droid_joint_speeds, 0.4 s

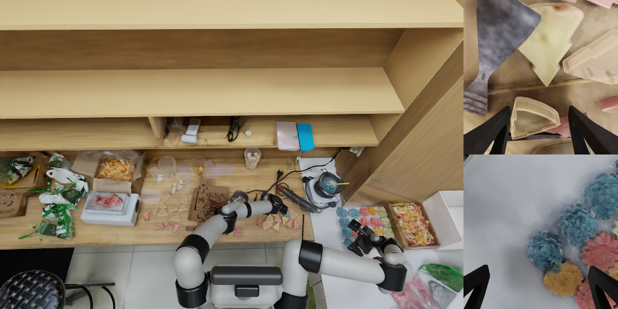R joints -28 100 -64 -82 40 -13 -43, 237 -549 83, 23 24 -94, 71 -71 -1, 89. L joints -48 -25 -89 -43 -17 50 -64, 428 -129 13, 6 20 -98, -95 31 1, 52. Camera -114 45 1346, 55 -1 -83, 0 -100 1

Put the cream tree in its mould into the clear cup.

[0.00, 0.00, 0.00, 0.00, 0.00, 0.00, 0.00, 0.01, 0.01, -0.01, 0.00, 0.02, -0.01, -0.01, 0.00, 0.54]
